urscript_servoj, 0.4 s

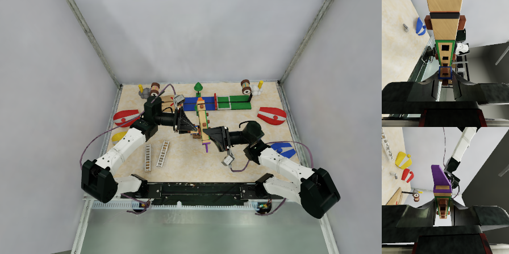R joints 33 61 29 38 -64 -102, 189 -21 306, -13 99 7, -28 -10 96, 31. L joints -27 72 57 -3 65 -58, 200 25 314, -5 -99 -12, -27 -10 96, 31. Camera -156 12 972, 49 4 -87, 1 -100 -4
servoj([0.5837, 1.0597, 0.5033, 0.6664, -1.1142, -1.7880]) # right
rq_move(166) # right
servoj([-0.4713, 1.2652, 1.0010, -0.0567, 1.1365, -1.0125]) # left
rq_move(166) # left

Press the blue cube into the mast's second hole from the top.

rq_move(255) # right
servoj([-0.4790, 1.2706, 0.9986, -0.0371, 1.1275, -1.0236]) # left
rq_move(255) # left
